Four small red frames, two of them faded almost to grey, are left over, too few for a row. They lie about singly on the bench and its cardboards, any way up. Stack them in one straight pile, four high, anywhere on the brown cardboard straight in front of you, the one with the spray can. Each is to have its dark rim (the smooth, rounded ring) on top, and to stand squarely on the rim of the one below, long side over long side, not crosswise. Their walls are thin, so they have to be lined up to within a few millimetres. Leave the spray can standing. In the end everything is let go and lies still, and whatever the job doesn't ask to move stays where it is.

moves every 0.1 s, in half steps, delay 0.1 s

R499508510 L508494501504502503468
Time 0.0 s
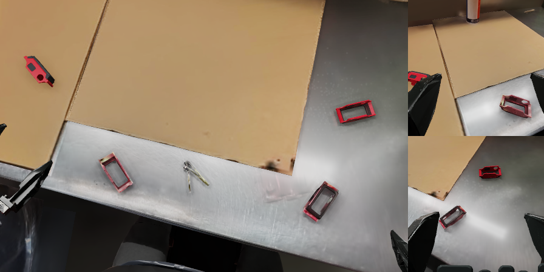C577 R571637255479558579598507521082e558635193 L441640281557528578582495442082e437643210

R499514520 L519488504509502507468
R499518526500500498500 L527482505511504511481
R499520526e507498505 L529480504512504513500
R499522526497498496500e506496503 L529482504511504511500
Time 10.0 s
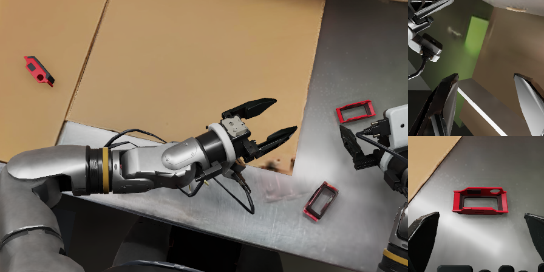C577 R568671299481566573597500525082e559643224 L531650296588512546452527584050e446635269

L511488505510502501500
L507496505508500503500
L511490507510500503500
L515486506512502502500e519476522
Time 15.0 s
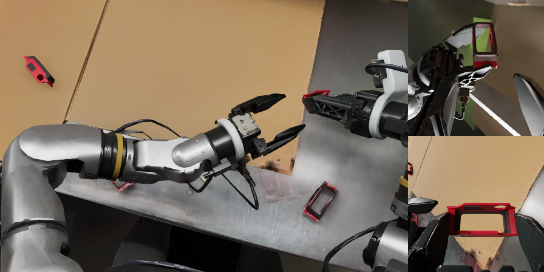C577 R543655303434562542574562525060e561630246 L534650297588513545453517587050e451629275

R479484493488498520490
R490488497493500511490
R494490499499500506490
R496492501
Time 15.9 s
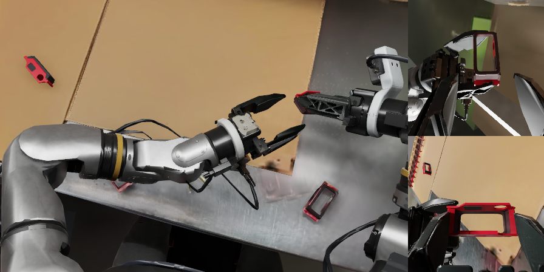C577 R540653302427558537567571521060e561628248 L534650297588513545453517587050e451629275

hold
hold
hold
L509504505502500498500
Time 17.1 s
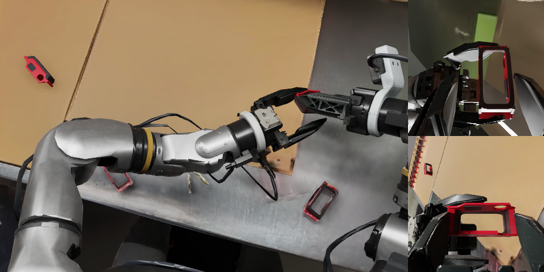C577 R540652302427557537567571521060e561628248 L542652301590508544456516588037e460630277

L501504506500498500478
L499504504500500500488e509490505
R498500498498498500521 L498504502500500500488e507490505
R498500498500498500521 L498504502500498500488
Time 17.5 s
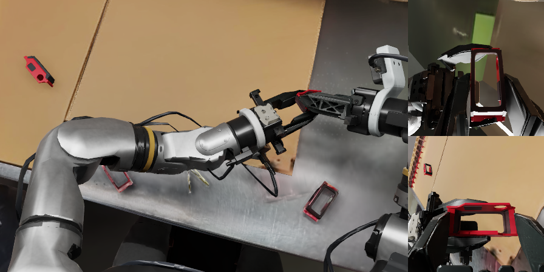C577 R540652302427557537567571521063e561627248 L542652302589508544455515588027e461629277

R498502498498500500514 L498504502
L498504502
hold
hold
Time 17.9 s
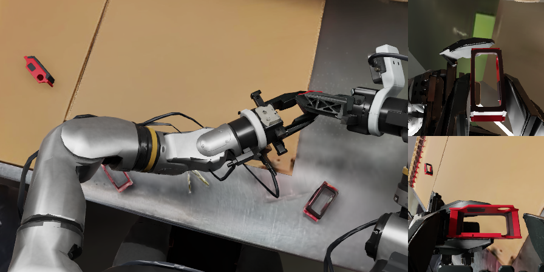C577 R540652302427557537567572521080e561627248 L543653301589508544455516588027e462629277

hold
L498500500496498501490
L498500500492498499490
L494504499479494497490
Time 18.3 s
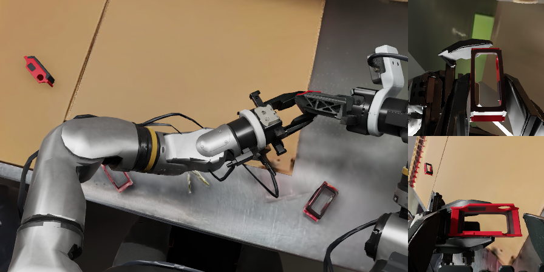C577 R540652302427557537566572521079e561627248 L543653301589509545454518587027e462629277

L490508501471488496490
L488508500461484493490
L486510500457484492490
R508494497e515488494 L486510500457484492490
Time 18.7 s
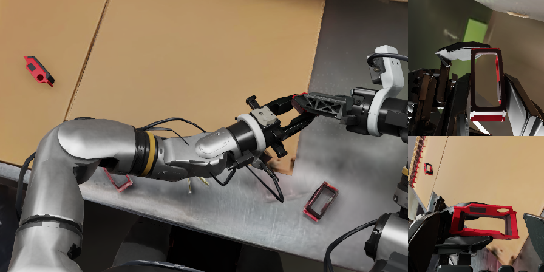C577 R540652302427557537566572521079e562627248 L541655301586514549450533580027e461629277

R515488494e521482489 L486510500457484492490
R519484487502496500500 L488510498457484492490
R519484487502494500500 L488510498457484492490
R522482487504492497500 L488510498457484492490
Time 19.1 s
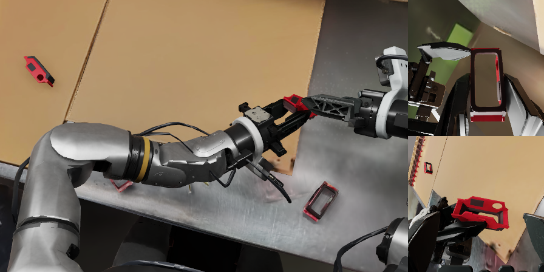C577 R543650301427558536567571521080e564625246 L539657301582524552444554563027e459631276

R522482485504492497500 L486510498457482492490
R520488483507482495500 L486510498454482490490
R516494482511474490500 L488508498454484490490
R512504480512468486500 L488508498456484490490
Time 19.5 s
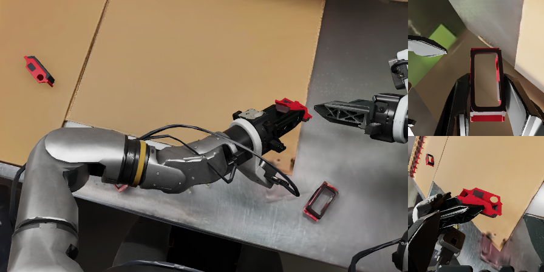C577 R546648297425559531566568531080e568621244 L536659300577535553442572537027e457632275

R508510481514466484500 L487508496457484492490
R508512481516464484470 L487508496457484492490
R508512483516462482470e511476494 L488506498456484490490
R510512483516462482482e511474494 L487508496456484490490
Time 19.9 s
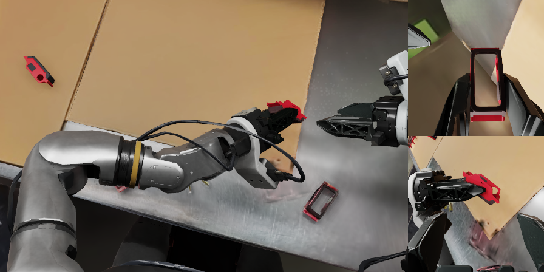C577 R547650294425564519563559551053e569619243 L534662300573545550443581510027e456633274

R506512481514462486500 L487508496456484490490
R504514481516462486500 L487506496456484490490
R508512481516462484500 L489506495456484490490
R512512482518462482500 L489506495456484490490
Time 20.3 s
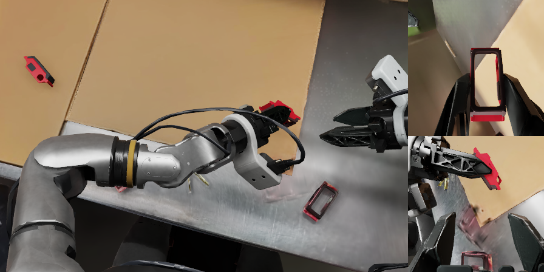C577 R546652290427568507553549570050e570617243 L531664299571555545447583482027e454635272

R512512480516462482500 L489506495456484490490
R512510482516462482500e509478495 L489506495456484490490
R512512480516462482500e509476495 L489506495456484490490
R508510483516462486500 L487508496456484490490
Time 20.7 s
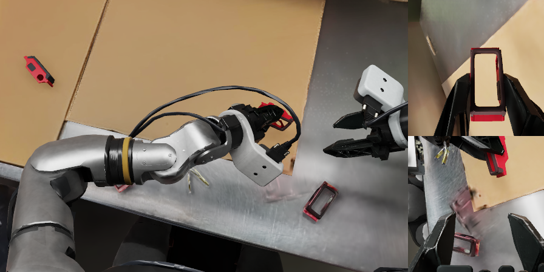C577 R548654287435576497539537585050e571615242 L529666299569562537454577456027e453636271

R504514481516462486500 L487508496456484490490
R508510483518462483500 L489506495456484490490
R512512482518462482500 L490506497456484490490
R510512483516462482500 L489506495456484490490
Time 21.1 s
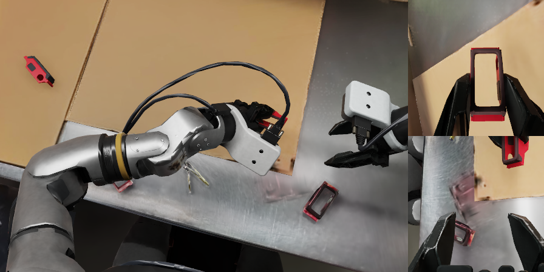C577 R547657283442581490519526595050e572613241 L526668299569567527464564433027e453637270

R512512482516462482500e507476493 L489506495456484490490
R512512482516462482500e507474493 L491506495456484490490
R512510482516464484500 L491508495456484490490
R504514481514462486500 L489506495456484490490
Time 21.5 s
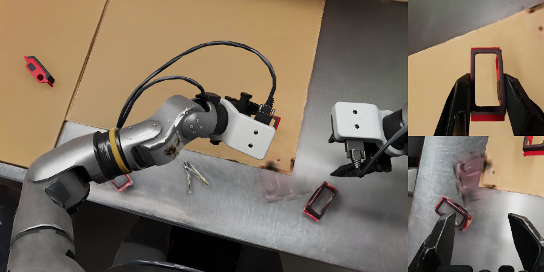C577 R548658280453587485501517598050e573611240 L525669298569570518473548417027e452638269

R510510485518462483500 L489506495458484489490
R512512484518462483500 L491506493460484489490
R510512485518462483500 L491506495460484491490
R510512487516464482500e505478493 L493504495464488491490
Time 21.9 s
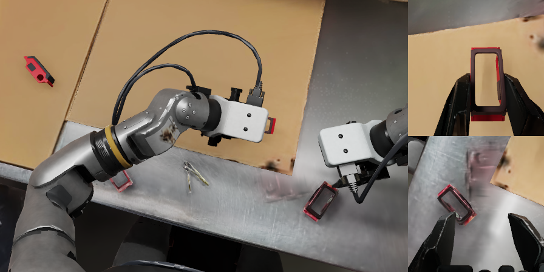C577 R548661276463591483478509597050e574610239 L523671297572569507484527405027e453640268

R512512486516464482500e505476493 L493504495467488492490
R512512484514466484500 L493504495473492493490
R510514483512468486500 L497504494479494495490
R509506493511480490500 L499502496487496496490e505510493
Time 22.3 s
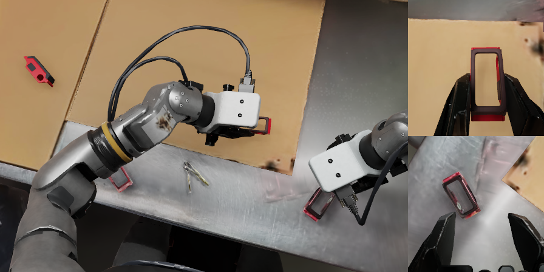C577 R549663273475596484458504591050e574607238 L522672297574568500492510401027e453641267

R509506495509482491500 L499502496491498495490
R509506495511480489500 L498502500494496497490
R509506495509484491500 L498500500
R509504495509486491500 L500502498496498499490
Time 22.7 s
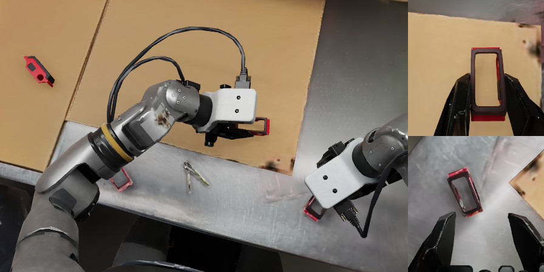C577 R549664272482598487446501584050e575606237 L521673296575566498494503400027e454642267

R509506495507486491500e501486496 L499504496494500499490
R510504497507486491500e500486498 L500504498
R509506495505486491500 L501502496496500497490
R511506494505488493500 L503498496
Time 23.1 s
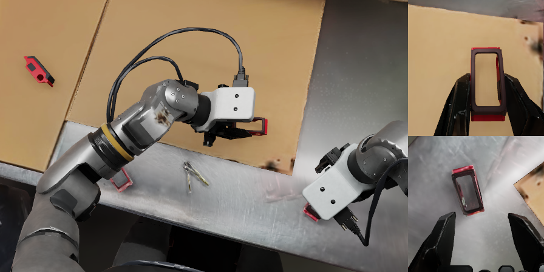C577 R549665270488599489437501578050e575604236 L521674297575567497496500400027e454642266

R510502499505492493500 L503498496
R510502499507490493500 L503500496
R510504497507488493500 L503500496
R512506496507486493500 L503502496497502496490
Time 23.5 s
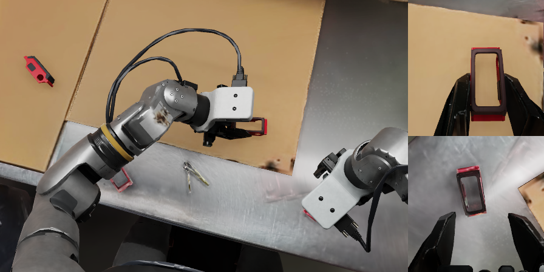C577 R549665269491599491432500574050e575604236 L520675297575566497496499400027e454642266

R510506497507486491500 L503502496
R510506497507486491500 L505500495
R509504495507486491500 L503498496
R511506494507488491500 L503496496
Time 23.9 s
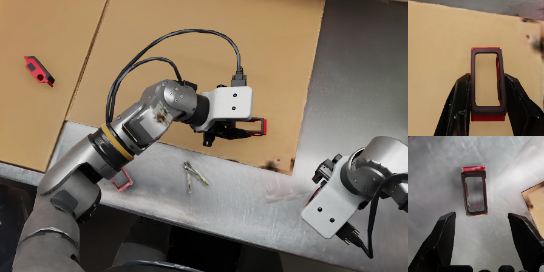C577 R550666268495600494426500567050e575604235 L520676297575566496496498400027e455642266

R511506494507486491500 L503494496
R510506497507486491500 L503496496
R510502499505492493500 L503496496
R510502499
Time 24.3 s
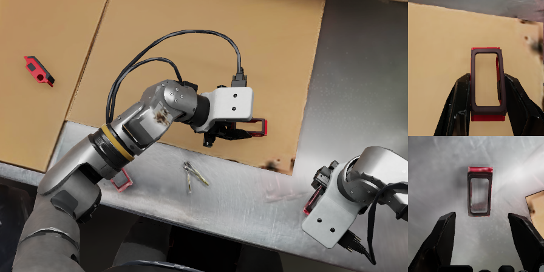C577 R550667267499600498419501559050e576603234 L521675296576565496496498400027e455642266

R510502501
R510502501
R508500503
R508500503
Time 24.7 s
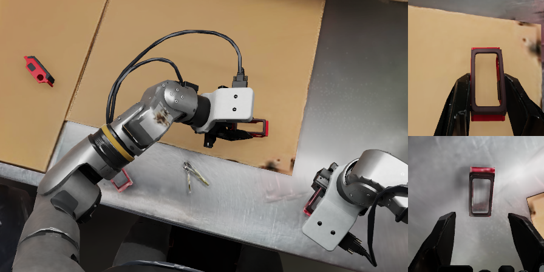C577 R550667267500600498419501559050e576603234 L521675296576565495495498400027e455642266

R506500503
R504500501
hold
hold
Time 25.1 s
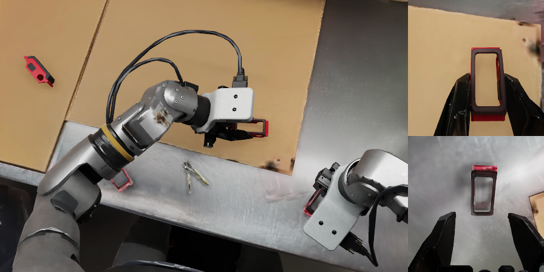C577 R551667267500600498420501559050e576603233 L521675296576565495495498400027e455642266

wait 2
L500506500500498502490
L500510500
L500512500
L500512500
L502512500
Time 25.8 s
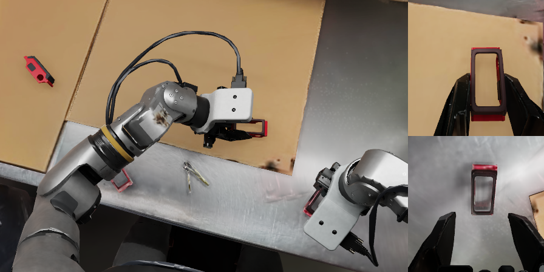C577 R551667267500600499420501559050e576603233 L521676296576565496496498400027e454643266

L502514500
L502514498
L502514498
L500516498
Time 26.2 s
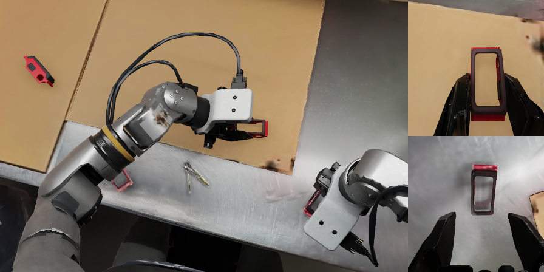C577 R551667267500600499420501559050e576603233 L521677296577564496496498400027e455643266

L500500500500500500490
L500500500
hold
hold
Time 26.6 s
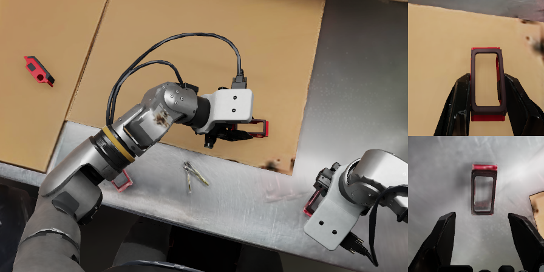C577 R551667267500600499420501560050e576603233 L521677296577563496496499400027e455643266

hold
R500506500 L500502500500500500523
R498514500 L500502500500500500523
R498524500 L496492501500500500516
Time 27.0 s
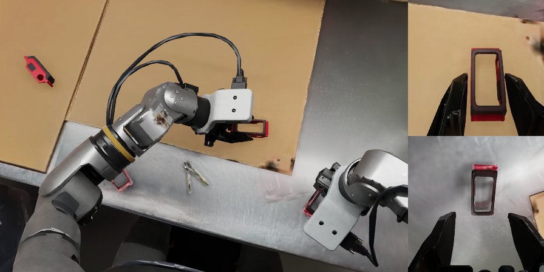C577 R551668267500600499420501559050e576604234 L521677296577564496496498400047e455643266

R498532500500502500500 L492482501
R500536500 L488476502
R500530500500504500500 L488478502
R498530500 L486476500
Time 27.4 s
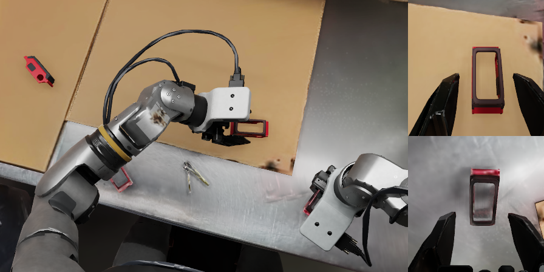C577 R551673267500600499420501560050e576606234 L520675297577564496496499400049e453642266

R500530500 L482474500
R500524500500500500465 L476478501
R500516500500500500465 L474480501
R498510500500500500479 L472482502
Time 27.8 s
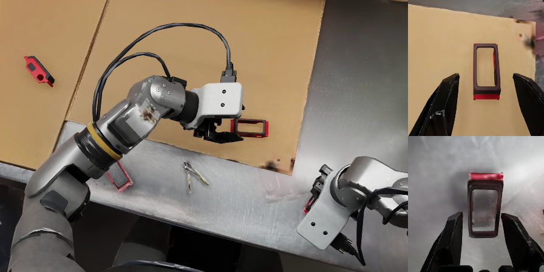C577 R551677267500600499421500561028e575608235 L516671297576564496496499400049e450641266

R498506498500500500488 L472482502
R498506498498500500488 L470486502
R498506498498500500488 L470486504
R496498499 L472486504
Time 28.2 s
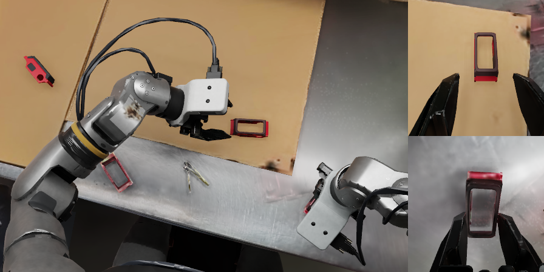C577 R551677267500600499420501560028e575608235 L510669298576565496496499400049e446640265

R496490501 L472484504
R491482505500504500490 L474486503
R485476510 L476486503
R482472515500506502490 L478486503
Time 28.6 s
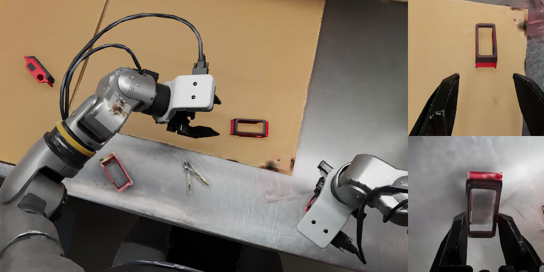C577 R550675268501600499421501562028e575608236 L506667298577564496496499400049e443639265

R482472515498506502490 L480486503
R476474515498508502490 L482486502
R474478518498508502490 L484488502
R474478518500508502490 L484488502
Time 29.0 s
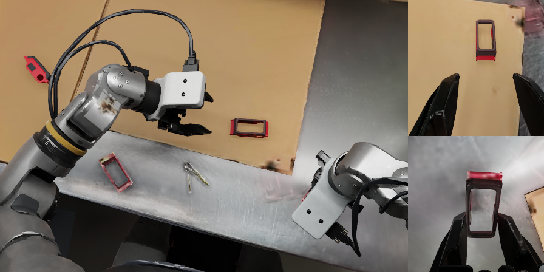C577 R549671271501600499424501565028e575607237 L503665298577564496496499400049e441638264

R476478519500508502490 L484488504
R476480519500510502490 L484488502
R473482522498512502490 L484488502
R475482522498514502490 L484488502
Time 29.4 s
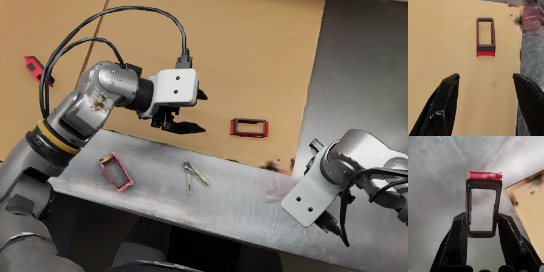C577 R545668274501600499427501568028e573607240 L501664299577564496496499400049e440637264

R477482523500514500490 L484488504
R477486523500518500490 L486490504
R473490526500520502490 L486490504
R475492525500524502490 L488492502
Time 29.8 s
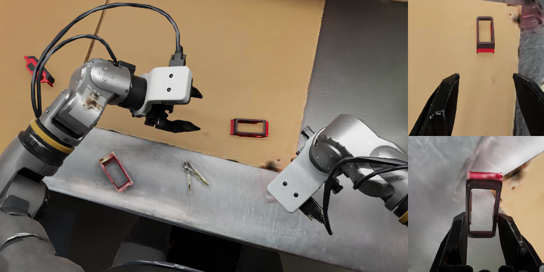C577 R540666278501600499434501575028e571608245 L499662299577564496495499400049e438636264

R477490527500524500490e482490529 L488492502
R477494527500526500490e480490531 L490492501
R477500523500530500490 L490492503
R476506519498532500490 L492494503
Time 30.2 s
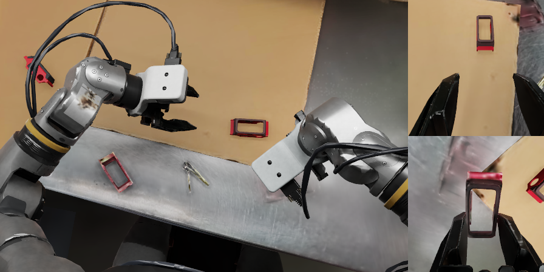C577 R537665282501600499446501584028e567608250 L497662299577564496496498400049e437635263

R477502525500532500490 L492494503
R477500525500530500490 L490494503
R479500525500530500490 L490494503
R481498525502528500490e475492525 L490494503
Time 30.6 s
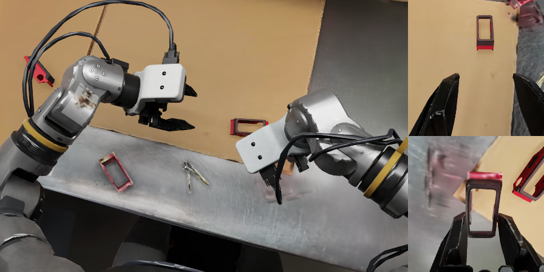C577 R533666286500600498460502592028e564609253 L497661299577564496495499400049e437635263

R481496523502524500490e475488523 L490494503
R483498520500522500490 L492494503
R484502516498522500490 L494496503
R488498514500514500490 L494496503
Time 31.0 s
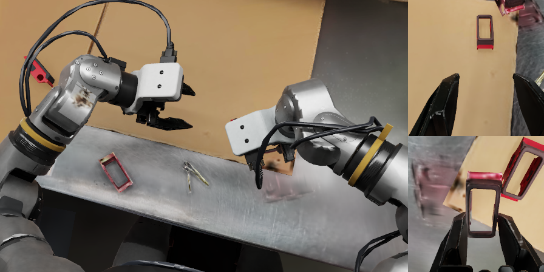C577 R530667289500600498475502597028e560609257 L496661299577564496495499400049e437635263

R490496515502514500490 L494496503
R486496516502514500490 L494498503
R482496518502514500490
R484494518504514499490
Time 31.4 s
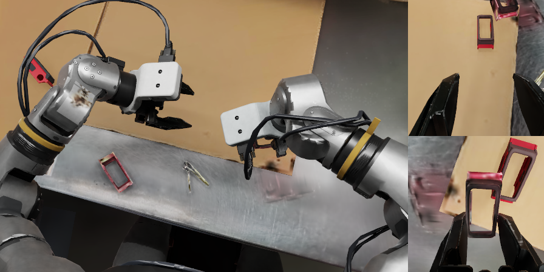C577 R528668291501600497483503599028e557610259 L495660300577563496496499400049e436634263

R486492518504512501490
R488492516502512502490
R490492513502508502490
R489494511502508500490e487488510
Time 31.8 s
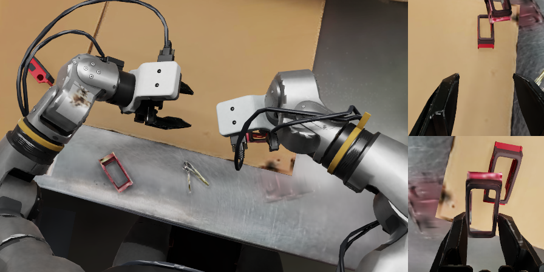C577 R527668293501600498490502599028e555610260 L495660300577563496496499400049e436634263

R487496512502506500490e485488510
R489498510502508500490
R491500507500508500490
R491498509502508500490
